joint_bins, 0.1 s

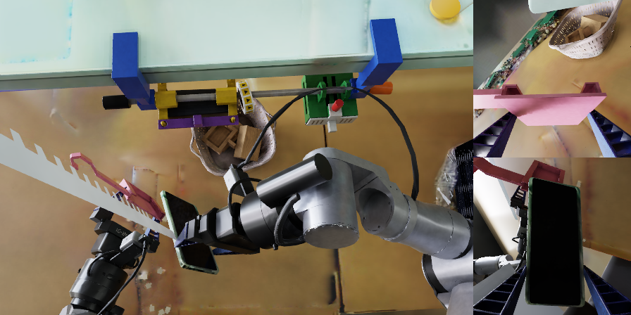R joints -63 -44 43 -116 -98 70 -10, 248 73 269, -17 68 -71, -17 -73 -66, 80. L joints -31 77 -92 -126 -63 62 4, 347 220 119, 89 -31 -34, -45 -68 -58, 94. Camera 253 2 924, 24 0 -97, 0 -100 0

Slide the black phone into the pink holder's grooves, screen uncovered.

127 131 128 131 128 126 138 97 128 120 129 140 114 129 118 130
